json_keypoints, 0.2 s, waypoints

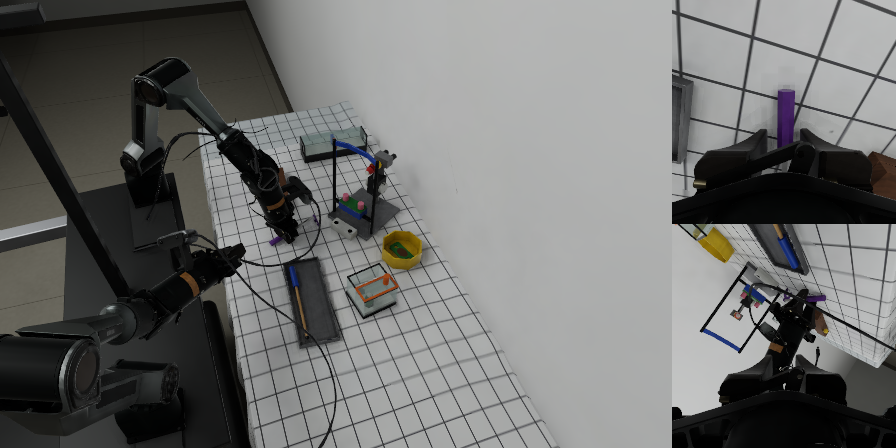R 173 -82 158, 66 68 -30, -71 44 -55, 24. L 299 66 17, 20 6 -98, -30 95 0, 29. Camera 199 -694 836, 20 67 -72, 96 -28 0
{"right": {"points": [93.0, -163.8, 193.8, 188.4, -91.4, 170.1, 157.0, -71.8, 145.6]}, "left": {"points": [275.7, 58.3, 134.5, 292.1, 88.9, 17.1, 306.8, 42.5, 17.1]}}

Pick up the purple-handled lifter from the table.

{"right": {"points": [93.5, -163.3, 194.5, 188.9, -91.1, 169.9, 156.6, -71.1, 145.1]}, "left": {"points": [275.7, 58.5, 134.1, 292.4, 87.3, 16.7, 305.8, 44.9, 16.6]}}
